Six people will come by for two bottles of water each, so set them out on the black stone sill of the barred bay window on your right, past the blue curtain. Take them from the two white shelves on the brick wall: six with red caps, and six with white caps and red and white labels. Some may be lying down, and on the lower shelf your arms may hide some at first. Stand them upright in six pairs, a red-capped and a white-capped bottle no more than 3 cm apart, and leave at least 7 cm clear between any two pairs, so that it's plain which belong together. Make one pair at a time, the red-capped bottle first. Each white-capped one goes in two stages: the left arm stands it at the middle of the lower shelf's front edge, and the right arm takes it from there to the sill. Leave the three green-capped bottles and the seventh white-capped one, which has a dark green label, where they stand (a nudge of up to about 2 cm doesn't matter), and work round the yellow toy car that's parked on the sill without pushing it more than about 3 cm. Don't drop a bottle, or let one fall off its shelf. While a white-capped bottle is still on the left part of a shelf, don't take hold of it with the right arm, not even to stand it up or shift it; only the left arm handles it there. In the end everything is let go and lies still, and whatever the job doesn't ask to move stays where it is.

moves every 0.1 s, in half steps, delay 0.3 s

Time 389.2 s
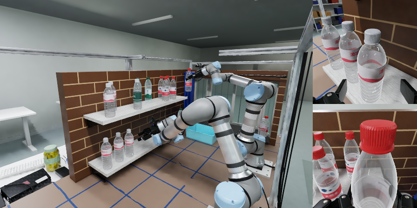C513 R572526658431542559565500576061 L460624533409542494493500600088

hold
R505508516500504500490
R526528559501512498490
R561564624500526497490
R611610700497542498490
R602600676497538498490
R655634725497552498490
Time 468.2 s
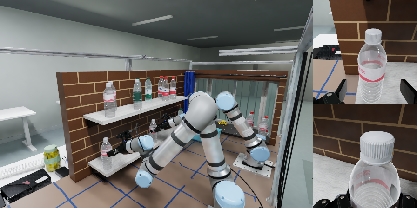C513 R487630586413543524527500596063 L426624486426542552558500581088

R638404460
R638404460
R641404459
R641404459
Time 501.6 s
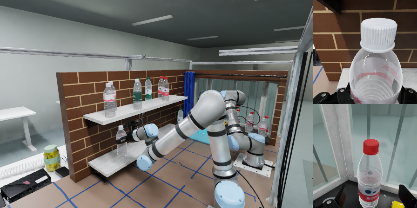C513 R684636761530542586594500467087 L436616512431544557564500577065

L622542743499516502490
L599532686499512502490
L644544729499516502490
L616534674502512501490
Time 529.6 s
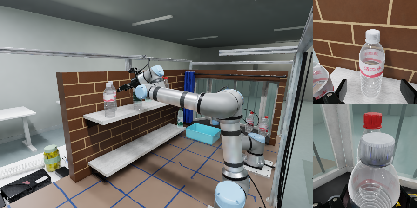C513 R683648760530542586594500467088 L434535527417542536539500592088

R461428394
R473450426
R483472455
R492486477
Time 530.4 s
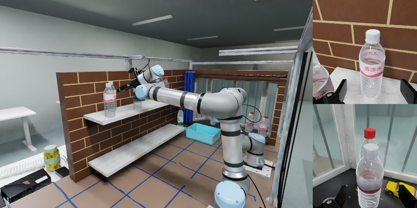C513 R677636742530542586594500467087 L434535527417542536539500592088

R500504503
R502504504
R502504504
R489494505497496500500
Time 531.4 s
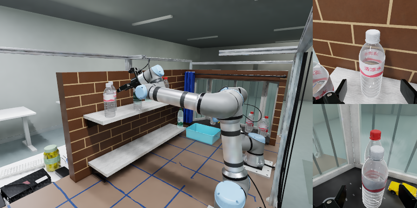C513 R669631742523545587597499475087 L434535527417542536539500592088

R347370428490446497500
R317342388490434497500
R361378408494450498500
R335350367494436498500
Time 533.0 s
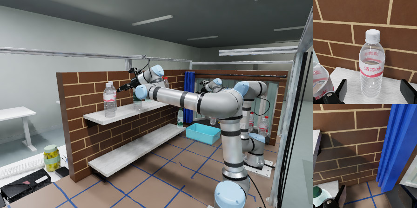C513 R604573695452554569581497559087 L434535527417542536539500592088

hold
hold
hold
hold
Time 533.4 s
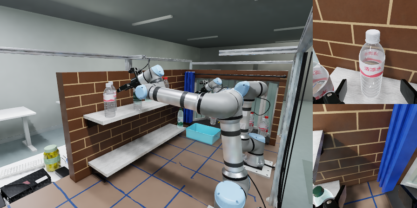C513 R604572695451554569580497560087 L434535527417542536539500592088

R486496499500496500500
R446482495500484503500
R386458486500466503500
R316434470499446504500
R255408445501428506500
R295424449501438506500
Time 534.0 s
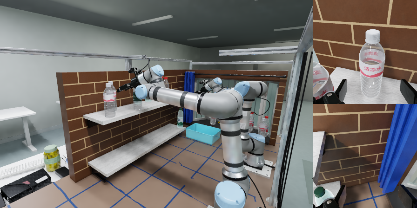C513 R602571694450554568579497561087 L434535527417542536539500592088

R265410422501428508500
R246398393502420511500
R294418409501436508500
R277406382502428511500
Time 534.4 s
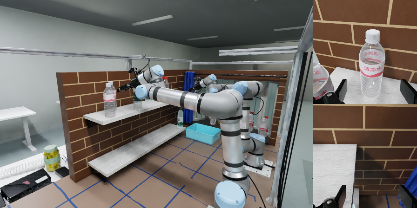C513 R578562690433552553562498579087 L434535527417542536539500592088

R279402361501426513500
R329422385500442510500
R334422374501442513500
R357430381502448511500
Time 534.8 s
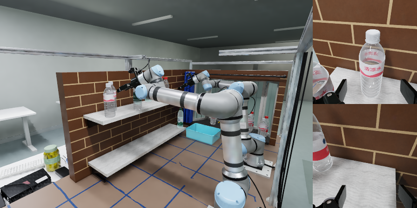C513 R551551678419549532536499593087 L434535527417542536539500592088

R384444398500458510500
R418462425500470507500
R451478455499482504500
R473490476500490503500
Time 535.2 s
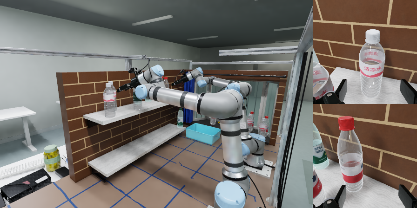C513 R528540662411544508509500600087 L434535527417542536539500592088

R487496488
R494500495
R496502499
hold
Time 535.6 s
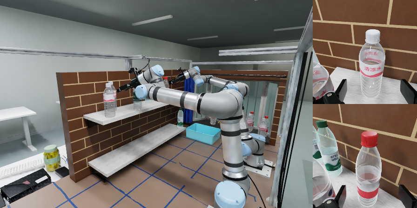C513 R522537656409542501501500600087 L434535527417542536539500592088

hold
hold
hold
hold
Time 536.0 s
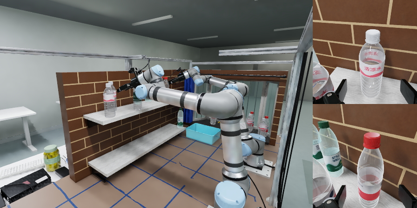C513 R522537656409542501501500600087 L434535527417542536539500592088

R465518504
R393550504
R354568500
R371560497
R405544495
R444526496
R472512497
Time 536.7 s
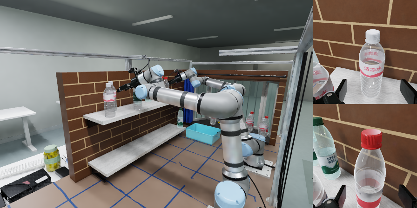C513 R510543656409542501501500600087 L434535527417542536539500592088

R487506498
R494502498
hold
hold
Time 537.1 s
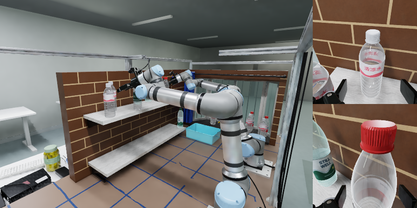C513 R504546656409542501501500600087 L434535527417542536539500592088

hold
hold
hold
R502498501500500500460
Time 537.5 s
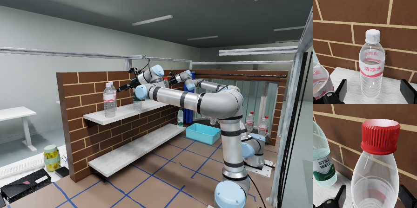C513 R503546656409542501501500600087 L434535527417542536539500592088

R502498501500500500460
R502498501500500500460
hold
R502498501500500500460
R500498500500500500460
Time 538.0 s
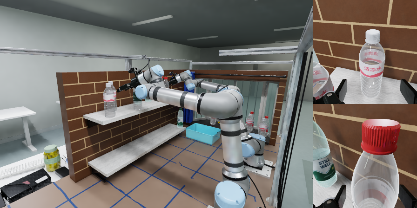C513 R503546656409542501501500600080 L434535527417542536539500592088

R507482500500500500460
R512464501500500500460
R523464499500500500460
R534468498
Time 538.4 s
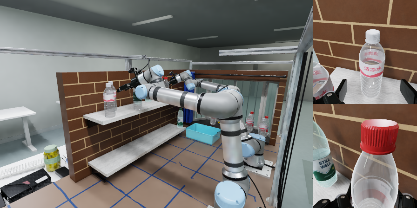C513 R503546656409542501501500600063 L434535527417542536539500592088

R541478498
R547488497
R547494497
R548496498
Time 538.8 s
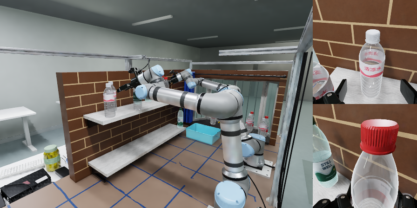C513 R506543656409542501501500600062 L434535527417542536539500592088

R544498497
R546498499
R547498497
R547498497
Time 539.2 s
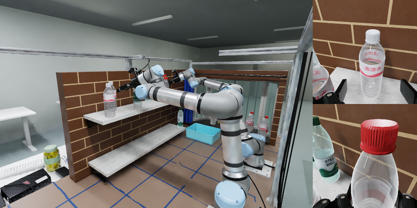C513 R512541656409542501501500600062 L434535527417542536539500592088

R550498497
R550500497
R550500497
R545500496
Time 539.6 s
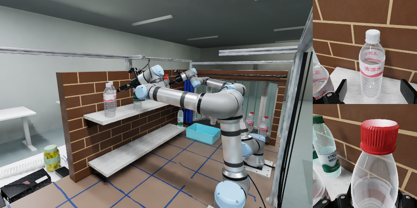C513 R517541656409542501501500600062 L434535527417542536539500592088

R544500497
R544498497
R547498497
R548498498
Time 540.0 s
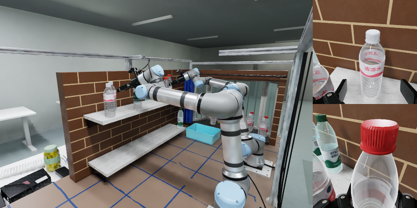C513 R523541656409542501501500600062 L434535527417542536539500592088

R550500497
R550500497
R547500497
R546500499
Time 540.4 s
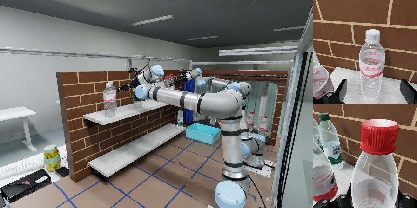C513 R529541656409542501501500600062 L434535527417542536539500592088

R546498499
R547498497
R547498497
R550500497
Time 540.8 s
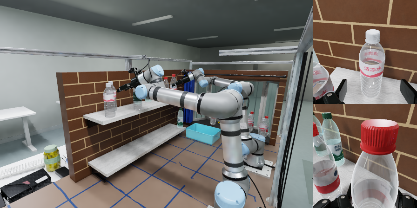C513 R535541656409542501501500600062 L434535527417542536539500592088

R550500497
R546500499
R564480497
R584460497
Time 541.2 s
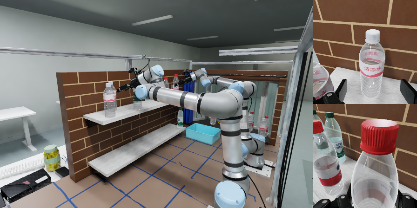C513 R541541656409542501501500600062 L434535527417542536539500592088

R604440497
R617428496
R624422496
R627416496
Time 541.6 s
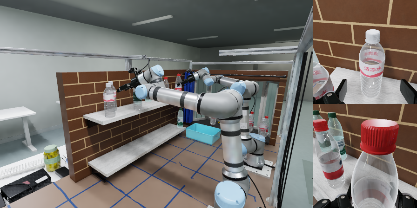C513 R549538656409543501501500600062 L434535527417542536539500592088

R597436496
R565454496
R535472496
R517486497
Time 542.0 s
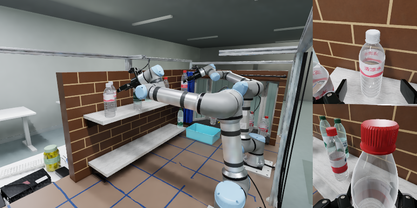C513 R564529656410543501501500600062 L434535527417542536539500592088

R507492498
R503496500
hold
hold
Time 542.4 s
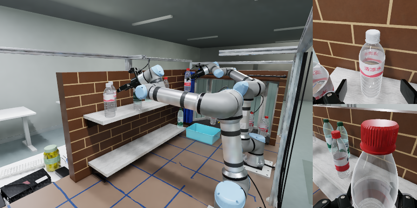C513 R568526655409542501501500600062 L434535527417542536539500592088

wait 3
R504506505500502500490
R515524521500508497490
R534550545499516492490
R561582572498526489490
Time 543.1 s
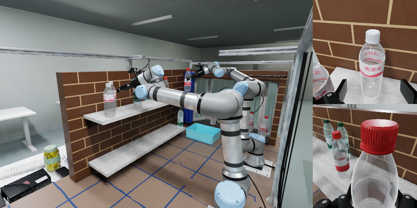C513 R568526655409542501501500600062 L434535527417542536539500592088

R590614601497538483490
R619642622497550480490
R650666637497560478490
R624634608497550483490
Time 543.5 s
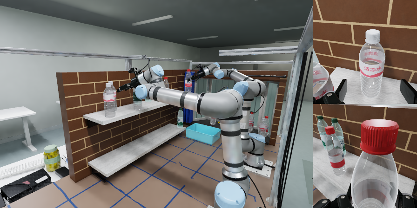C513 R573532661411545507508500600062 L434535527417542536539500592088

R646646609497556483490
R667656607499562484490
R637626583498550489490
R665640583499560487490
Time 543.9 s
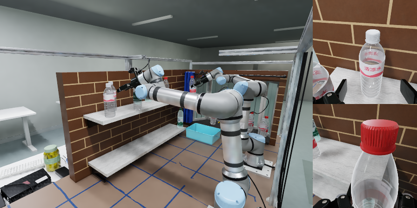C513 R589550676419552526530500595062 L434535527417542536539500592088

R687648577499568487490
R714660573499578487490
R674628553500562490490
R684628540500566493490
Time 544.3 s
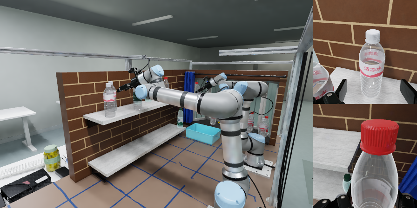C513 R607566687430557544552498586062 L434535527417542536539500592088

R684622526504566495490
R693622514505570496490
R690616500505568496490
R673600490506564499490
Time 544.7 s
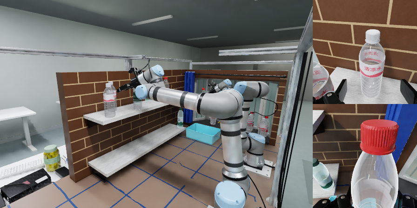C513 R630583694448559561574495567062 L434535527417542536539500592088

R645582485506552499490
R608558485503540500490
R568538488503526500490
R540522492500516500490
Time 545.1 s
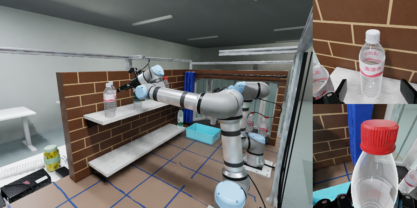C513 R652596695467558575589493545062 L434535527417542536539500592088

R521512495500508500490
R512508497
R507504498
R504504498
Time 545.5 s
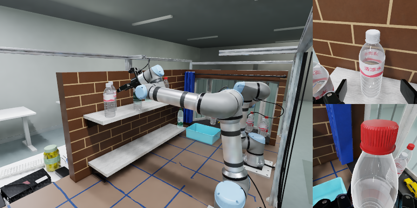C513 R660600693475557578593492535062 L434535527417542536539500592088

hold
hold
hold
hold
